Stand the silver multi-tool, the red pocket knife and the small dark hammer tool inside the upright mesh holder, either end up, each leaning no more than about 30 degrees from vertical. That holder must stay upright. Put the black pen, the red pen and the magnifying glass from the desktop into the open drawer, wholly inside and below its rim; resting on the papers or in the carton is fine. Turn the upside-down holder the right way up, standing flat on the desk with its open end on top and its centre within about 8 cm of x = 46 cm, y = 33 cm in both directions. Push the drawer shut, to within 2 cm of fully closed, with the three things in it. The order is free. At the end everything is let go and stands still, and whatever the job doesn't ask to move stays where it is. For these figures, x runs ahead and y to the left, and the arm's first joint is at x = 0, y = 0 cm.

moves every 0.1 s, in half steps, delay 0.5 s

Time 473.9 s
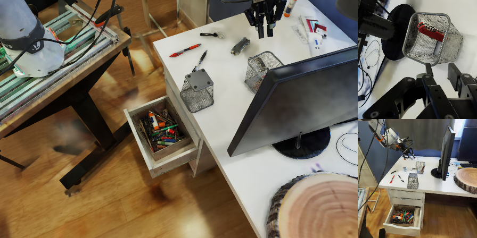C563 R573633395517567428439564546028e464533403

R506530525481456538500
R507538526481456538500
R510546530479456537500
R511552531479458537509
R511554531479458537509
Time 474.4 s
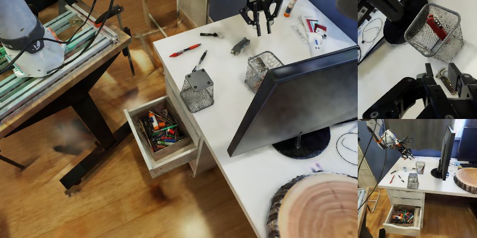C563 R573635399523564426417552519028e463533405

R514552530479460537507
R516546527480464532500
R519536522484470525500
R523532519486476522500
R524526518488480519500
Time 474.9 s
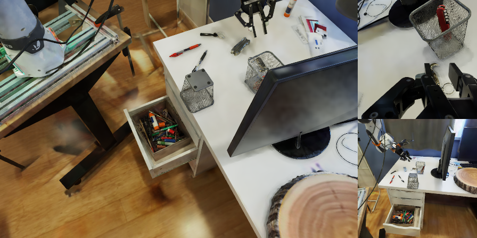C563 R572641404529560426406532490034e463536408

R524524515489482517500
R524524515490482515500
R522522514493486512500
R522522514493486512500
R522522514493486512500
